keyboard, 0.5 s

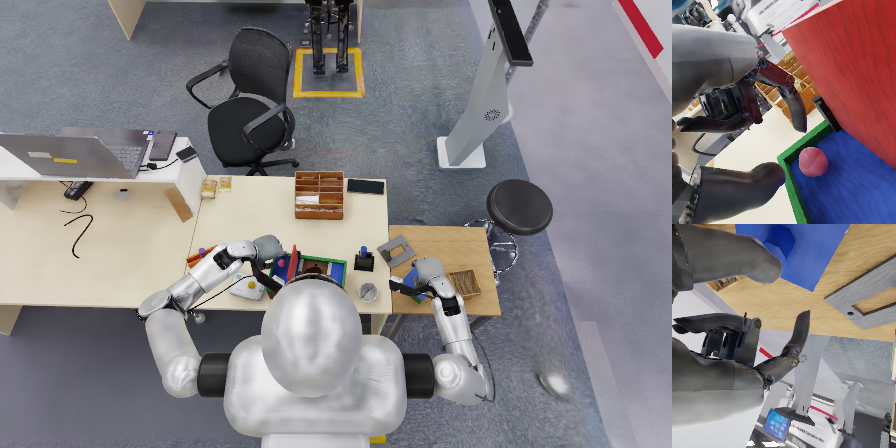R 290 1291 515, 1 99 16, -13 -15 98, 37, tips 47 121 108, 42 166 117, 15 109 55, -1 115 59, -24 114 57. L -200 1245 539, 2 99 15, -85 9 -51, 35, tips 42 -119 94, 44 -151 129, 17 -105 64, 1 -110 63, -23 -110 63. Camera 1402, 0 88 48, 100 0 0

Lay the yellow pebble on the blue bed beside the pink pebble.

R> z5 L> a39 r27 s18 k1 q5 l2 z6
